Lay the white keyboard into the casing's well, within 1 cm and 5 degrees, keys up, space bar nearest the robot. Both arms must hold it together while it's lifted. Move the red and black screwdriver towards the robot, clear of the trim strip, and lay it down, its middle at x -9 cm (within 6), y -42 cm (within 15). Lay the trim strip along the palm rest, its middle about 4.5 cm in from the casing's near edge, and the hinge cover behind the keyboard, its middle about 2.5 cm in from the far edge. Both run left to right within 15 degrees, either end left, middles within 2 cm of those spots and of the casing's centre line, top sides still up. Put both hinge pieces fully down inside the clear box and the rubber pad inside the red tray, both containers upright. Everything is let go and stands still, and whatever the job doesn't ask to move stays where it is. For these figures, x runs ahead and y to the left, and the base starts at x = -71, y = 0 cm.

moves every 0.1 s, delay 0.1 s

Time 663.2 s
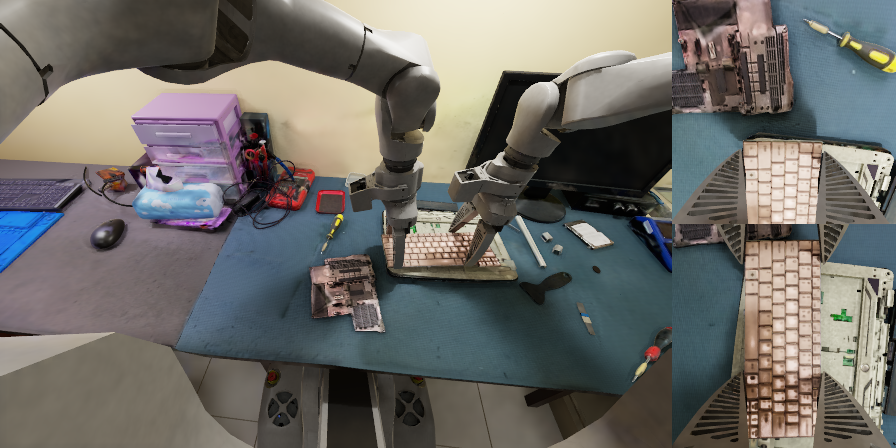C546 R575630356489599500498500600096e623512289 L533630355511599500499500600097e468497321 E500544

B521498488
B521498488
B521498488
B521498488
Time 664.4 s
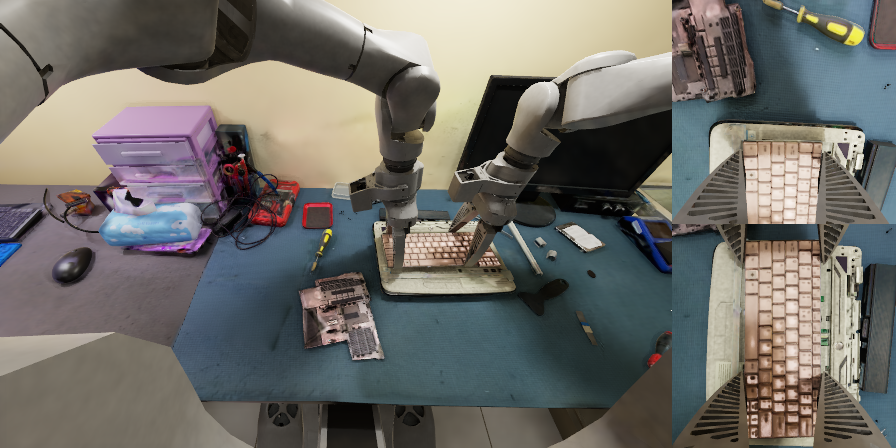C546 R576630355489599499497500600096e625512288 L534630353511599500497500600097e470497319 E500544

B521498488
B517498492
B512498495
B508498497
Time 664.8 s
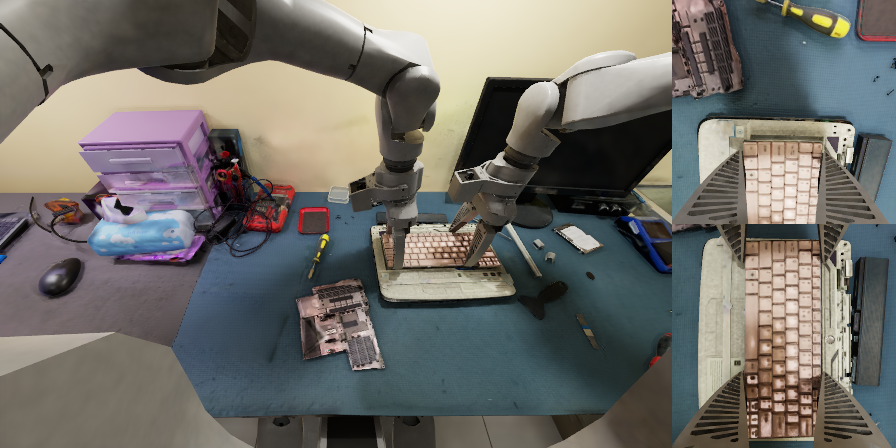C546 R576627360489599499497500600096e625509293 L534627359511599500497500600097e470493323 E500544

B505498499
hold
hold
hold
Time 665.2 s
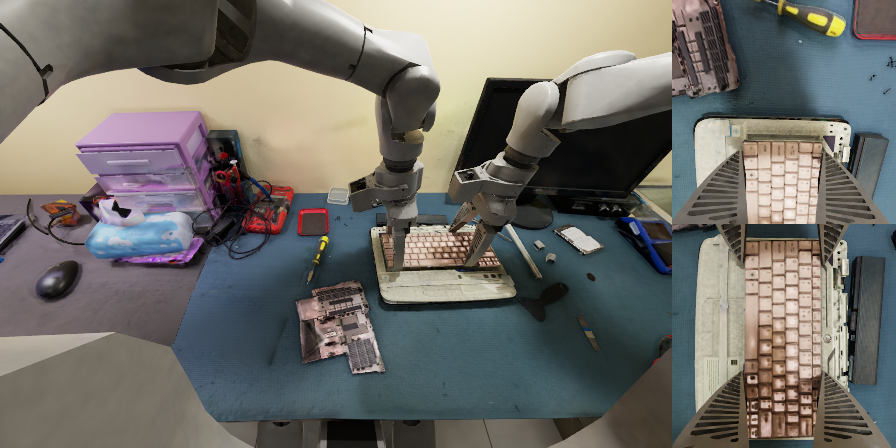C545 R575630359489599499497500600096e624513292 L533630357511599500497500600097e469497322 E500544

hold
R500503500500501500490 L500503500500501500490
R500506500 L500505501
R500507499 L500507500
R501507499 L501507499
R501505500 L500505499
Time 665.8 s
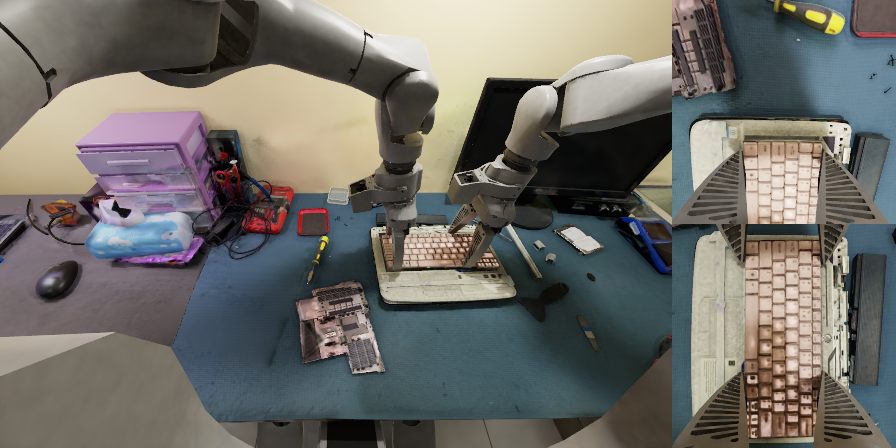C545 R575632359489599500497500600096e624513292 L533632358511599500498500600097e470498322 E500544

R500505500 L500505500
R500506500 L500506500
R500505500500501500520 L500505500500501500518
R500502500500501500520 L500503500500501500518
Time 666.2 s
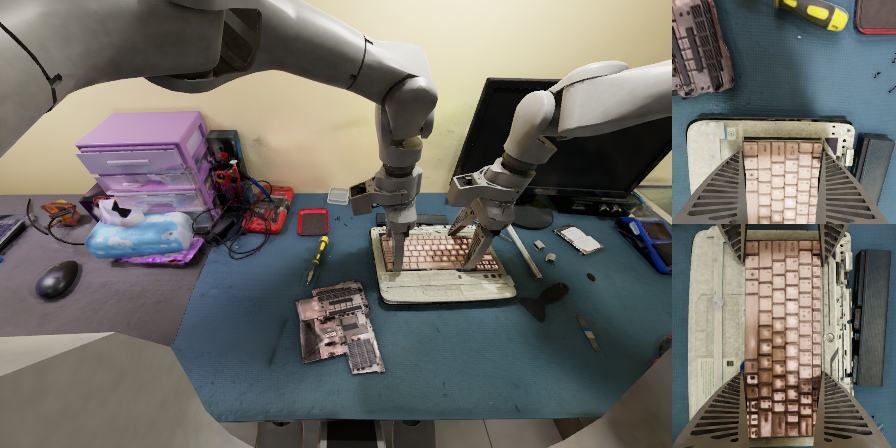C545 R575634359489599500497500600096e624514293 L533634358511599501498500600097e470499322 E500544

R500501500500501500519 L500501499499500500518
L502500497
L502501498
L502501498
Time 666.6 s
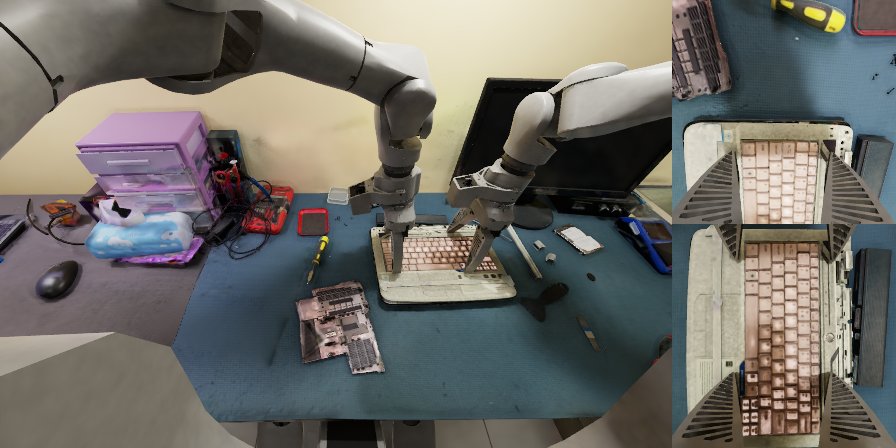C545 R575634359489599500498500600114e624514293 L533634358511599500498500600114e470499322 E500544

L501500498
hold
hold
hold
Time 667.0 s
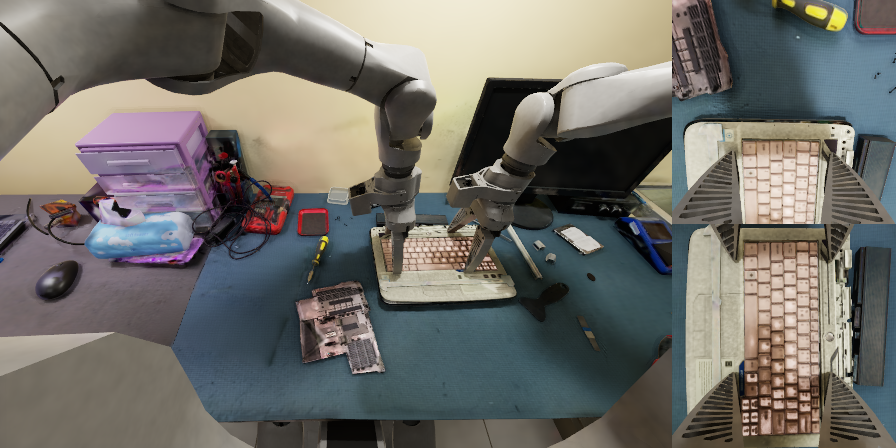C545 R575634359489599500498500600114e624514293 L533634358511599500498500600114e470499322 E500544

hold
R499494500 L500494499
R499489500 L500489499
R506479502500494500495 L492478498
R513472503501488499495 L482471495501501501500
R519480507502483499488 L471478494
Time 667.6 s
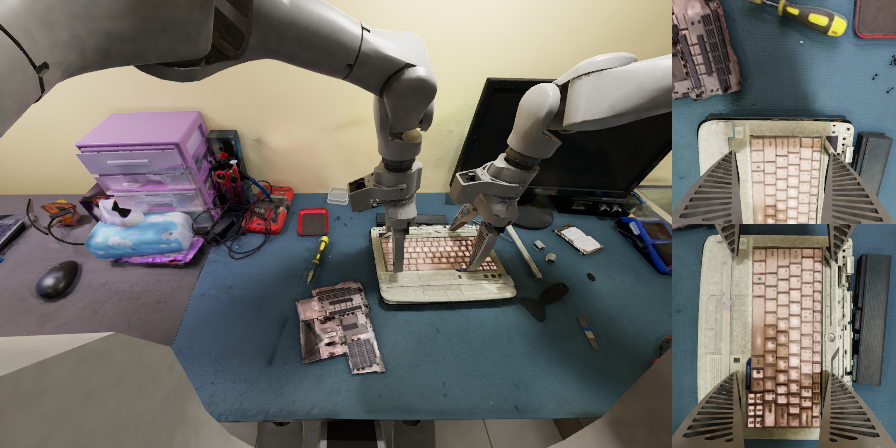C545 R576629358490599498493501600111e624513291 L532629356511599499499501600114e467496322 E500544

R520491508503481500492 L466489493501500502500
R522498506502480499488 L464494491e473485499
R522499505501479499492 L464495491500501502500
R523499505501479499488 L467494492
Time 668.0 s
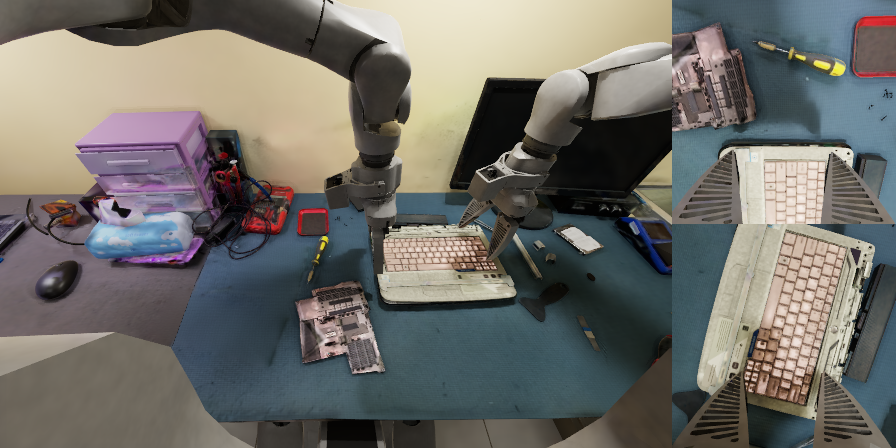C545 R585626361492600498464499593091e626512288 L517624351509600499500501600114e455488322 E500544

R524501503501479499493 L467494492501501501500
R524502500501479499488 L466494492
R524503500501479498492 L467494491501501501500
R524503500501479498487 L467495490
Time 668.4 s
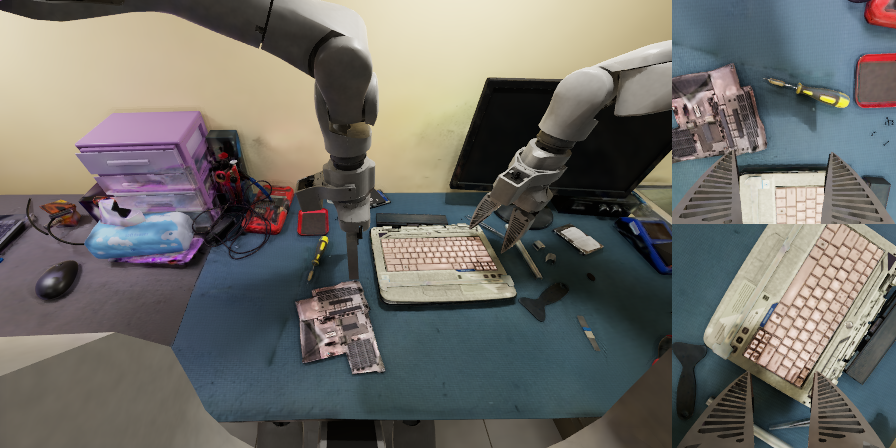C545 R594626362493600499439497579074e626513288 L504623346507600499502501600114e444484320 E500544

R524503501500479499492 L467495491501501501500
R524502501500479499488 L467494492
R524502501500479498493 L468494492501501501500
R523502500500479498488 L468494492
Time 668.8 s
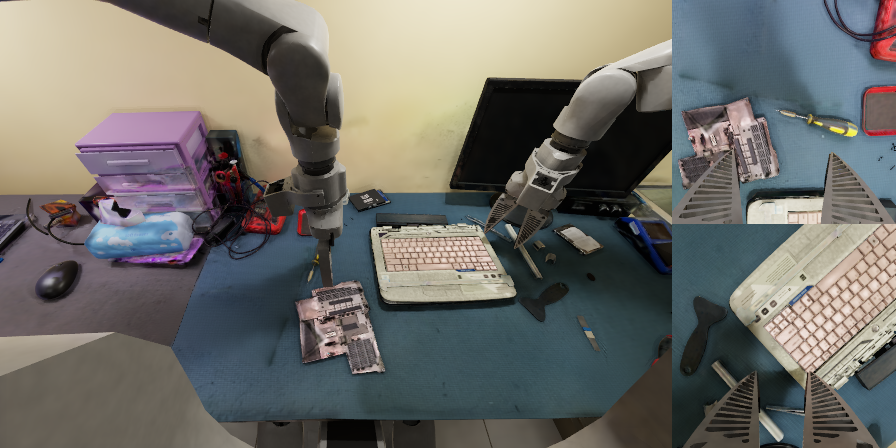C545 R602627363495600498421497562059e625513290 L493622342506600499503501600114e434481317 E500544

R523502500501479498492 L468494491501501501500
R523502500500479498488 L467494491
R523501499500479498492 L468494491501501501500
R524503498500479498489 L468494491
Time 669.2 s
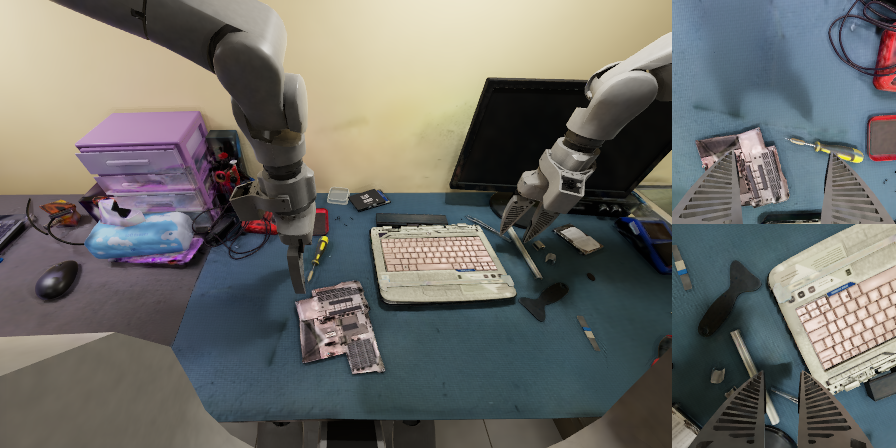C545 R610627365497600500407498537042e623515293 L479620337504600499504501600114e424478312 E500544

R523504497499480499494 L468494491501502501500
R523508496499480499495 L469494491
R524512496499480498500 L470493490
R515509493498489499500 L470493491501501500500
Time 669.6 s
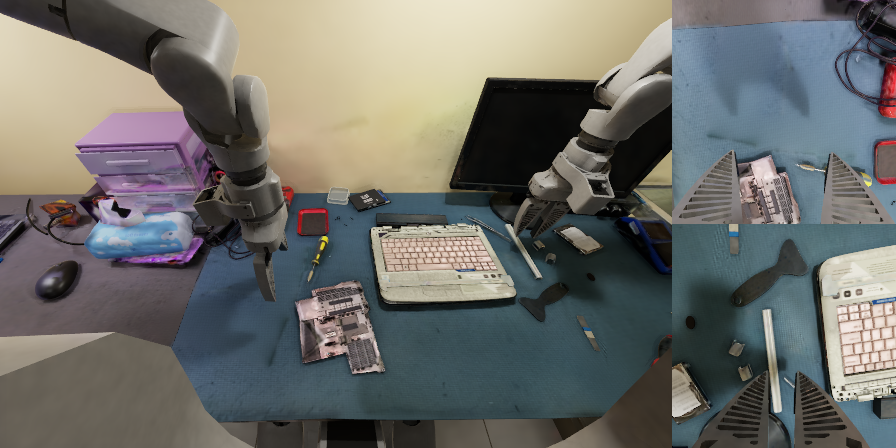C545 R620629367499600502400499504031e621517297 L464619331502600499506501600114e412476304 E500544

R506505493498497499500 L470493491
R504501496 L473493493501501501500
R503500498e499490501 L478493495
R503500498e498488502 L482495497
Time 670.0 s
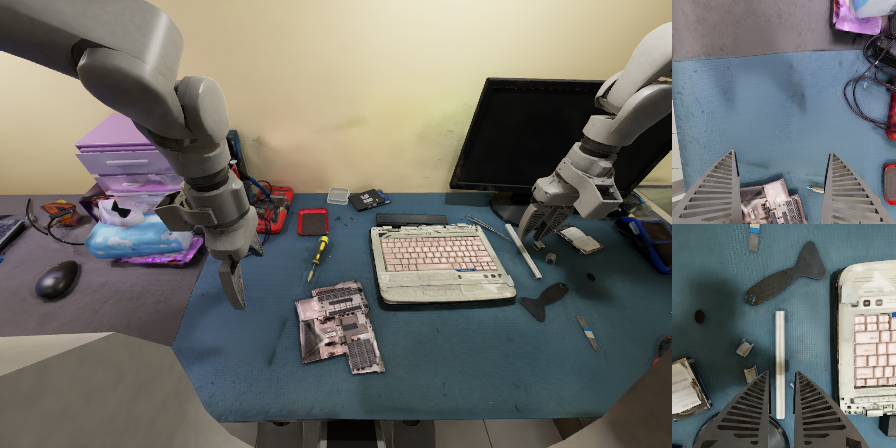C545 R622632363500600498400500502031e621518297 L452617327501600499508501600114e404475296 E500544

R500494507 L491496500
R501498502 L493496501
R503501497 L490497499
R503501496 L491497499
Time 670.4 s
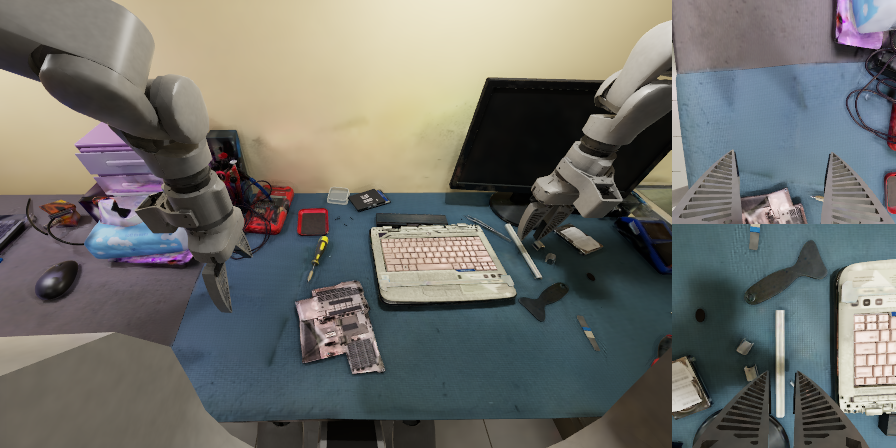C545 R621630365500600500400500501031e621515298 L448617325501600499507501600114e400474291 E500544

Re498488502 L493497500501501500500
Re497488503 L495498500
R498496507 L495498501
L495498501
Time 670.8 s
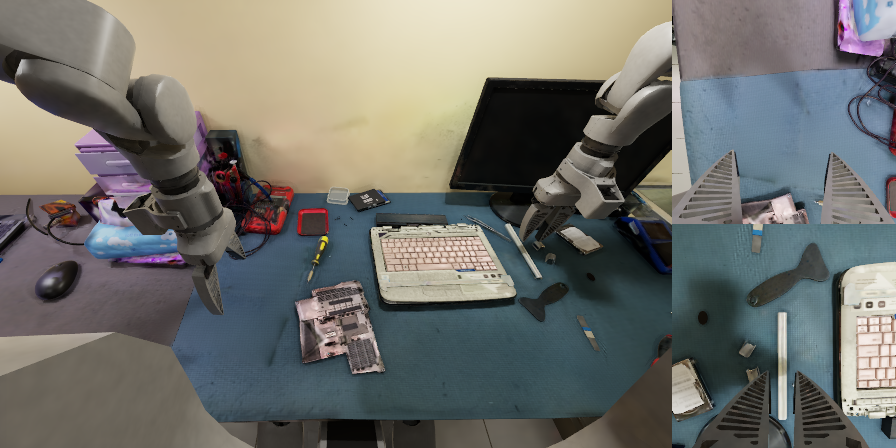C545 R621629366500600500400500501031e621513298 L445616324501600499508501600114e398474288 E500544

R502502497 L495498501
R502502497 L495498500
Re498491502 L497498501e494505497
Re498492502 L500498503e496505499
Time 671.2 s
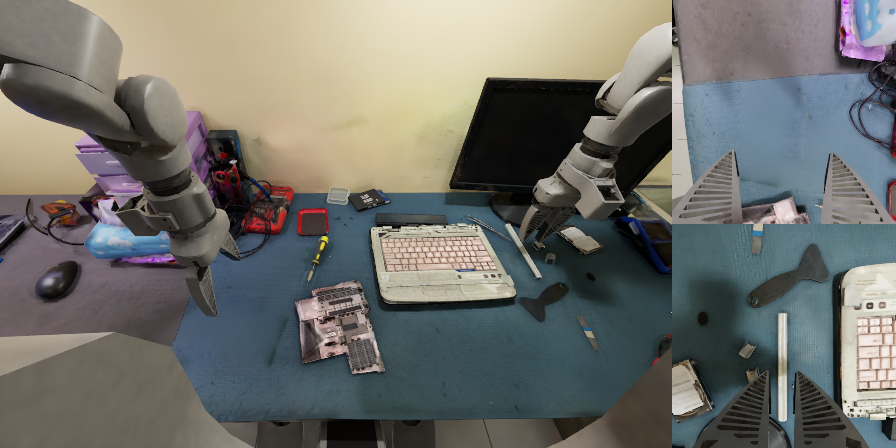C545 R622631364500600499400500502031e620513298 L443616324501600499508501600114e397474287 E500544

R498496505
hold
R502502497 L498500501
R502501497 L498500501
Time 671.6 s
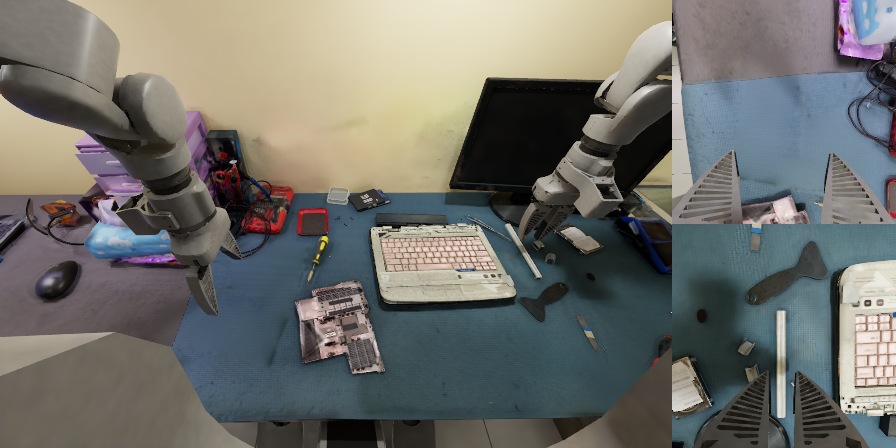C545 R621630365500600500400500501031e620511298 L444616324501600499508501600114e396475286 E500544

hold
hold
hold
hold
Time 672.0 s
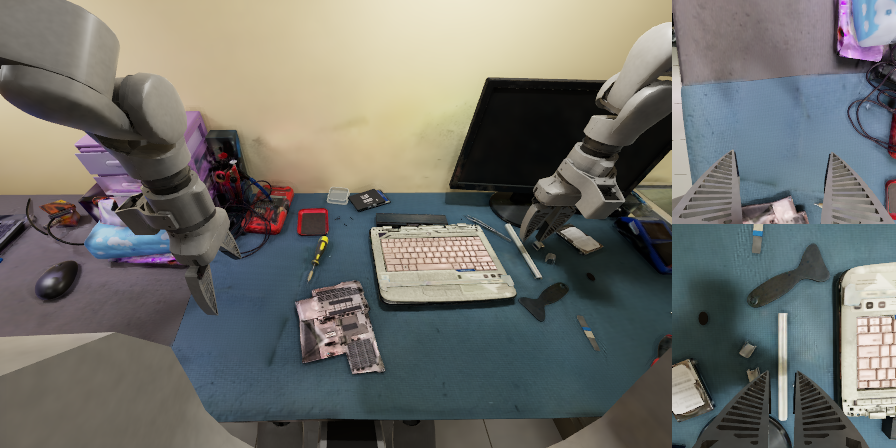C545 R622630365500600500400500502031e620512298 L443616324501600499508501600114e396475286 E500544

hold
R500506500
R500512500
R500522499
R501528498
R502524498
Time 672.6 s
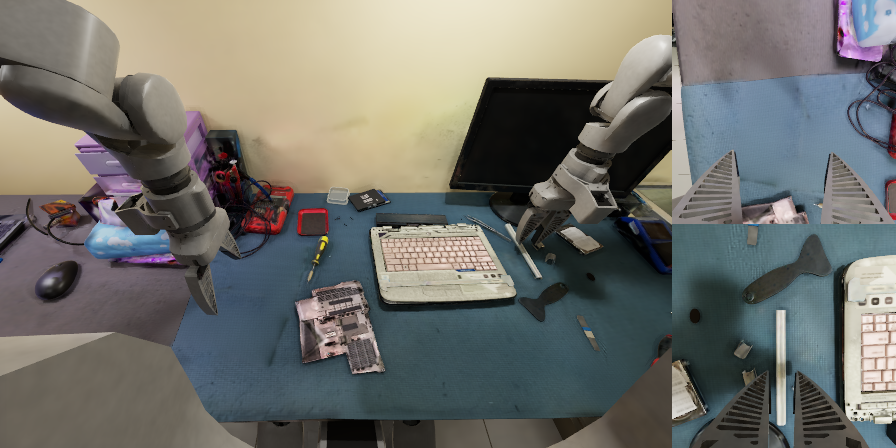C545 R621636366500600500400500502031e620513299 L443616324501600499508501600114e396475286 E500544

R502517498
R503508499500499499495
R503504499500499499495
R502502499500500500493
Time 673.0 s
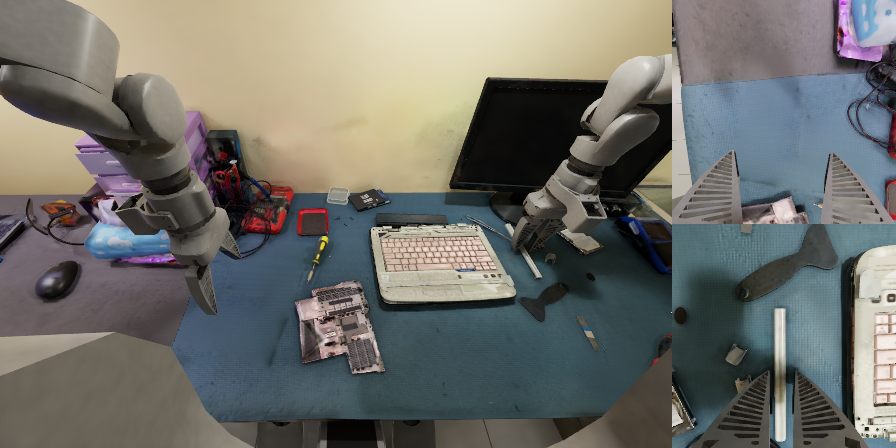C545 R621640365500600500400500502027e619516300 L443616324501600499508501600114e396475286 E500544

R503501499500500500493
R503501499500500499493
R503501499499500499493
R501501499499500500493
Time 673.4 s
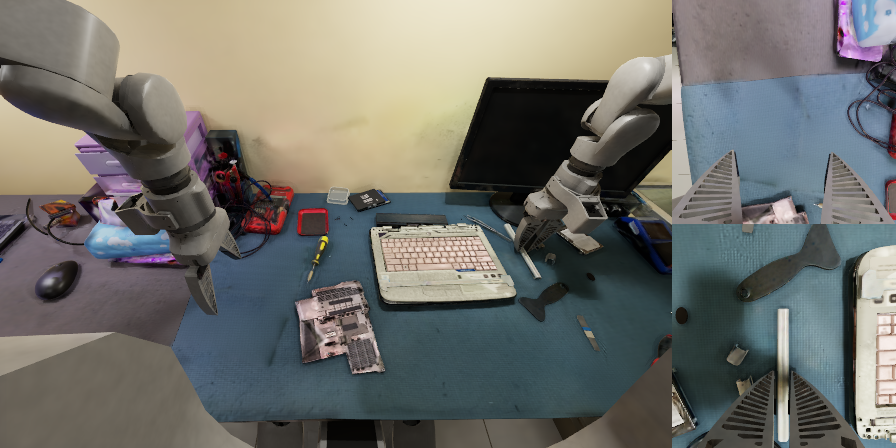C545 R621640366500600500400500502016e619516300 L443616324501600499508501600114e396475286 E500544

R500501498499500500495
R501501497499499499495
R501501497500499499495
R501498498500500500507
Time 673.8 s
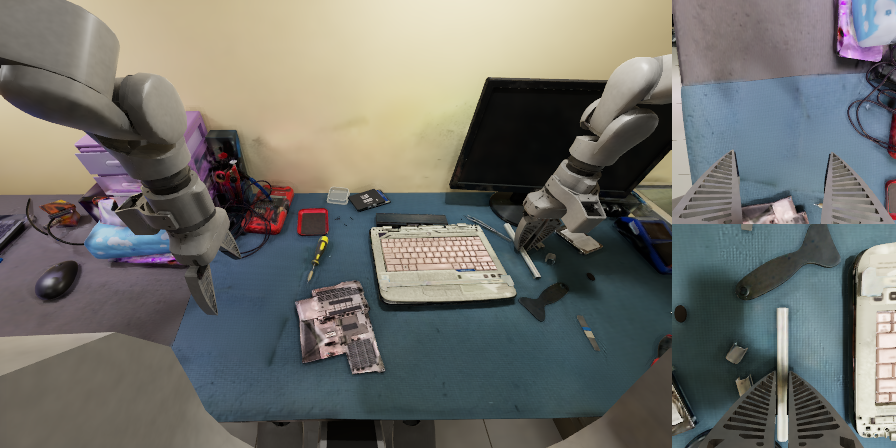C545 R621640366500600500400500501013e619516300 L443616324501600499508501600114e396475286 E500544

R501495498
R501475499
R501456501e501474496
R500466503e500479498
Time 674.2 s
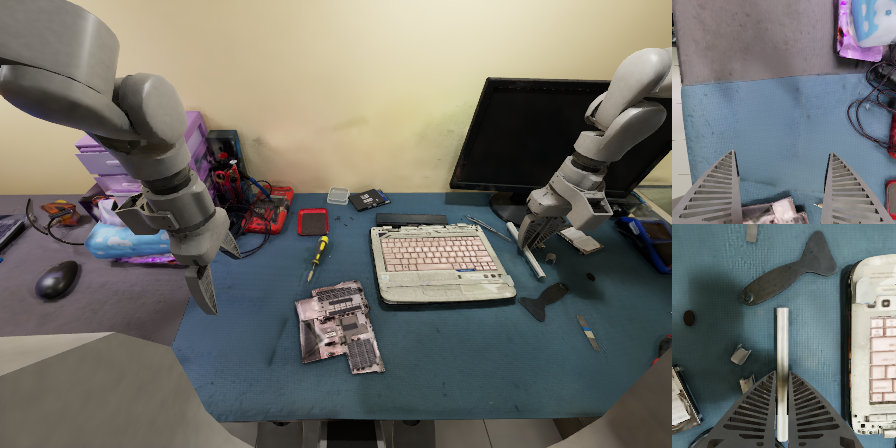C545 R623633364501600499400501501013e620513299 L443616324501600499508501600114e396475286 E500544

R496483507
R496496503
R497499501
R497499501
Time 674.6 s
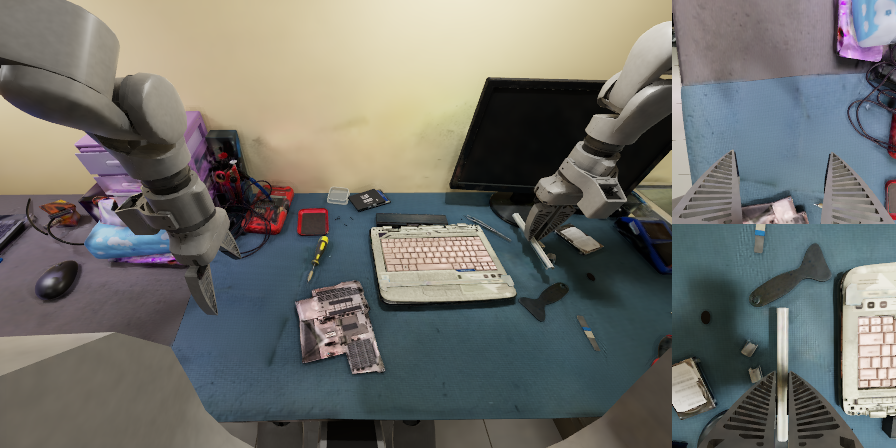C545 R622629365501600500400501501013e620509298 L443616324501600499508501600114e396475286 E500544

R497499500
hold
hold
hold
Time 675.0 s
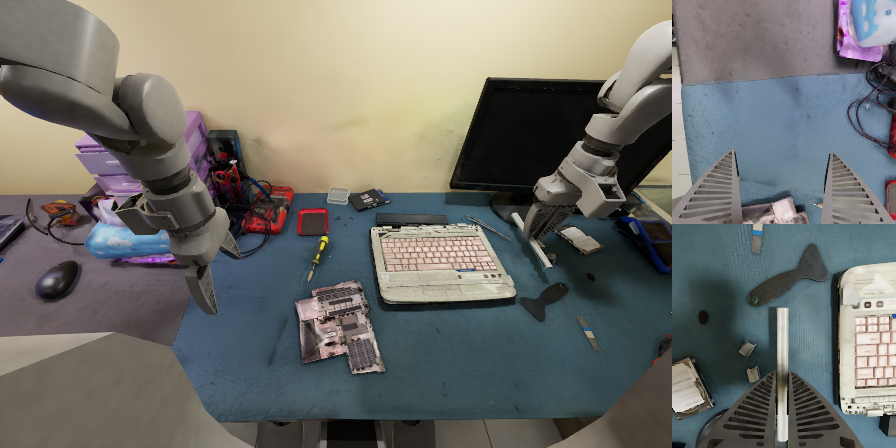C545 R621629365500600500400500501013e620509298 L443616324501600499508501600114e396475286 E500544

hold
R494497501500504500500
R489495502500508500500
R481495504500514500500
R475497506500518499500
R473498510501520499500
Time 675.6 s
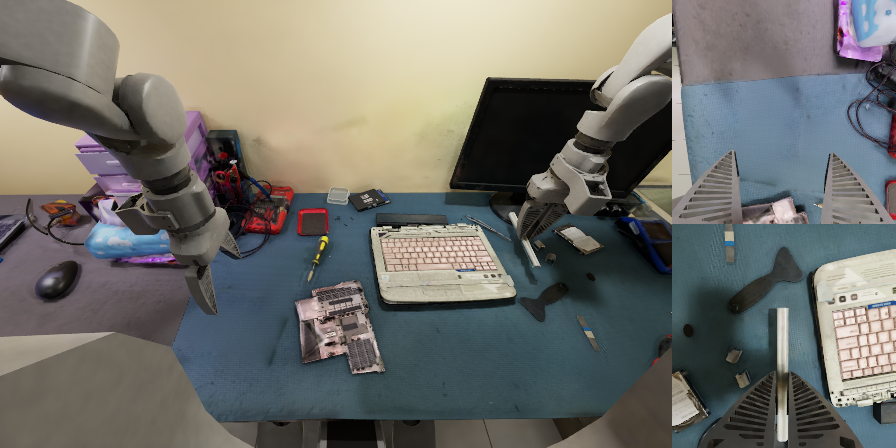C545 R613628365499600499402499521013e620508298 L443616324501600499508501600114e396475286 E500544

R473499510501520499500
R474499510501520499500
R473499510501520499500
R473499509501520499500
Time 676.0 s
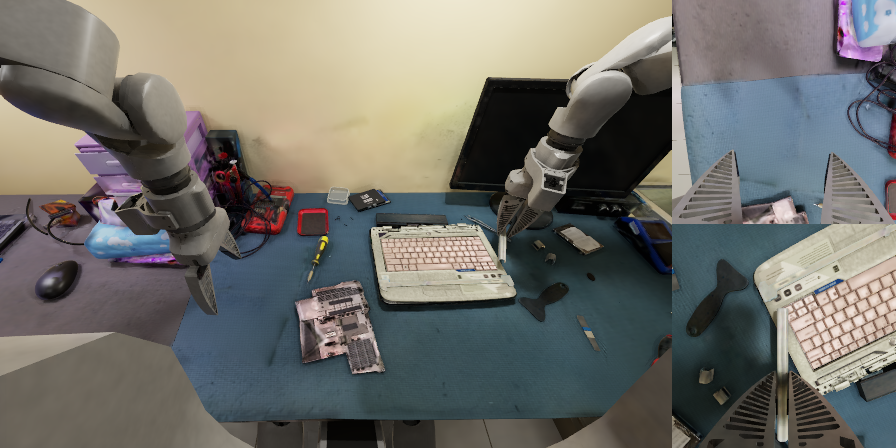C545 R601628368499600499412500548013e619505299 L443616324501600499508501600114e396475286 E500544

R473499508501521499500e500502500
R474499508501521499500e500504502
R473502505500521500500
R473503505500521499500
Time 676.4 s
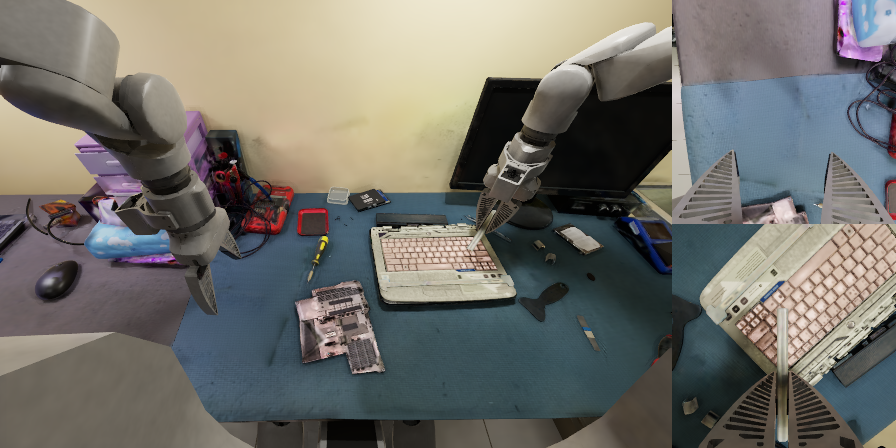C545 R590627371499600500430499571013e618504300 L443616324501600499508501600114e396475286 E500544

R472502506500521499500
R473502505500521499500
R473502504499521499500
R473502504499521499500
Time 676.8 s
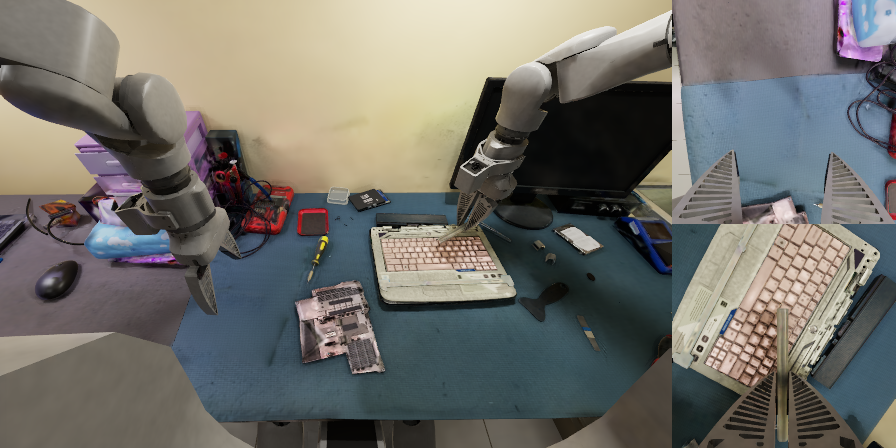C545 R579626373499600500451499587013e615504303 L443616324501600499508501600114e396475286 E500544

R474503504500520498500
R474503504500520498500e486509515
R475503504500519499500e486511515
R487506498499513499500
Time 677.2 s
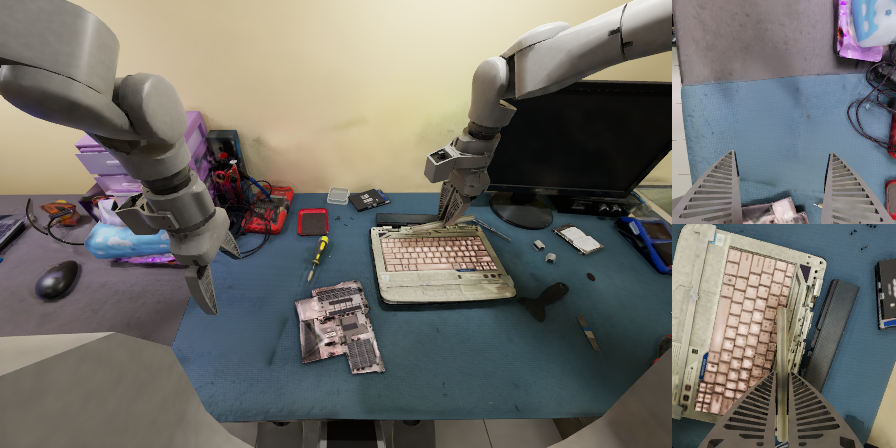C545 R566626376499600501480499598013e609505310 L443616324501600499508501600114e396475286 E500544

R489508500499510499500
R487508502499510499500
R489509502500510499500
R493508501500507499500
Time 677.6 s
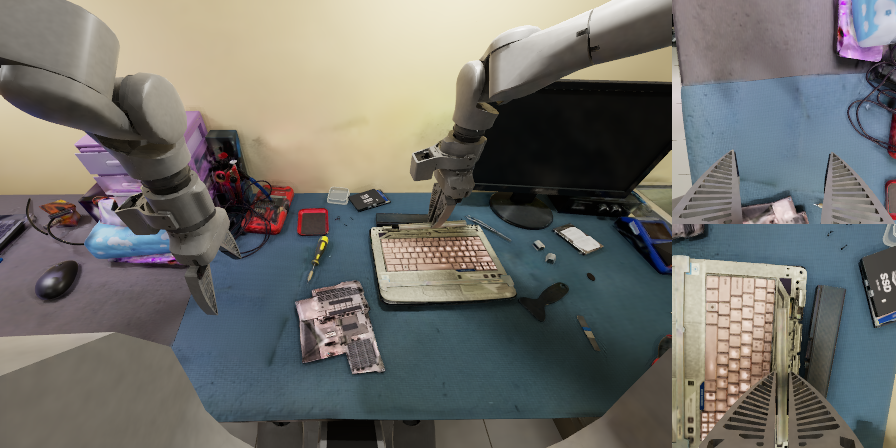C545 R561628376499600500494500600013e605507313 L443616324501600499508501600114e396475286 E500544

R497508500500504499500
R500509500
R501509499
R501508500
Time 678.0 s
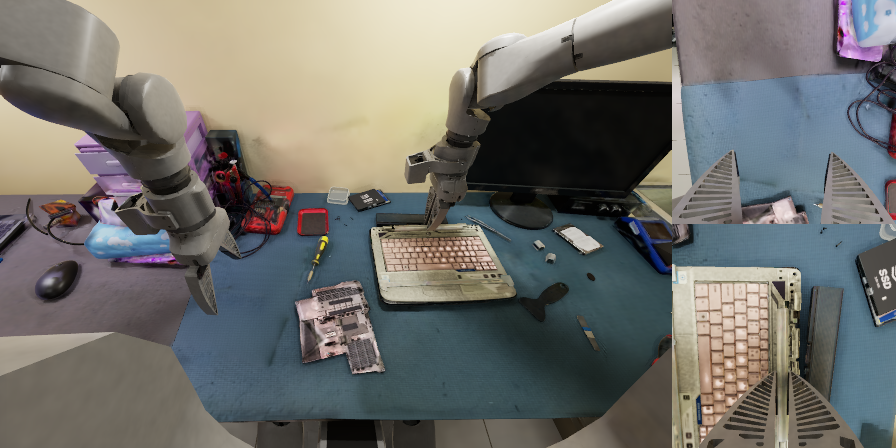C545 R560630376500600500497500600013e603509314 L443616324501600499508501600114e396475286 E500544

R501507500
R501507500
R500506500
R500504501500500500514
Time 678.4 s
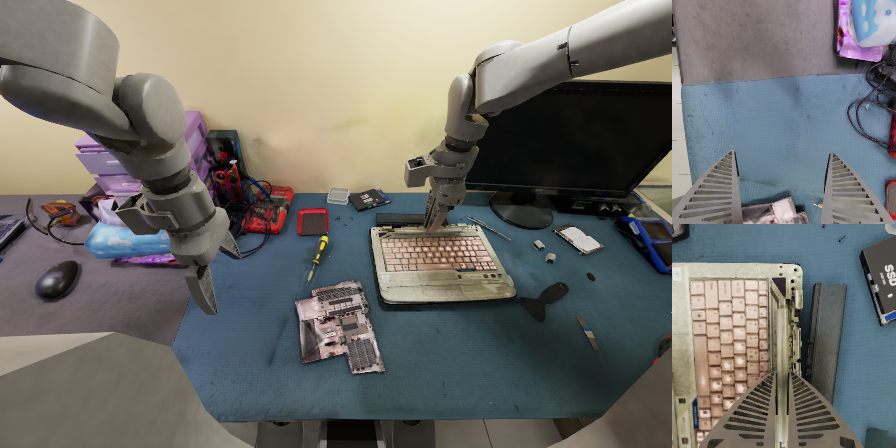C545 R561633376500600500497500600013e603510315 L443616324501600499508501600114e396475286 E500544

R500502501500500500512
R499501501500500500508
hold
hold
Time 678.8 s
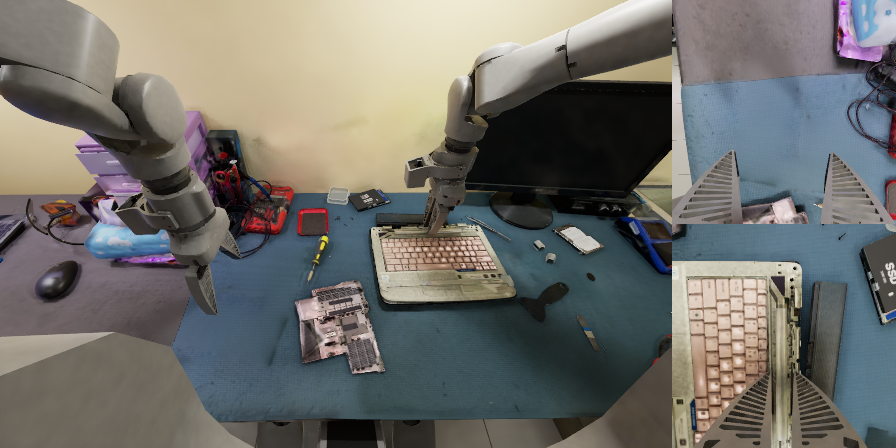C545 R561633376500600500497500600024e603510315 L443616324501600499508501600114e396475286 E500544

hold
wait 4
R501494500
R501489500
R510479500501499498500
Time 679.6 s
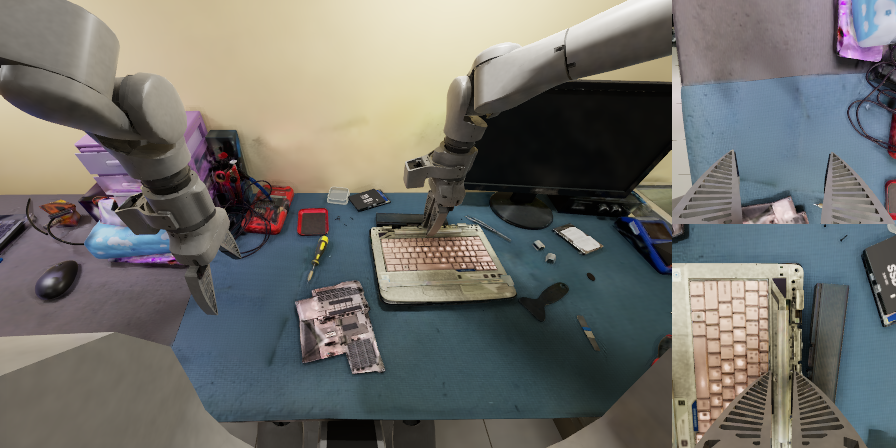C545 R560632376500600499497501600024e604509314 L443616324501600499508501600114e396475286 E500544

R520472500501499496500
R530480501502499495500
R535492501502498494500
R537498498501498494500
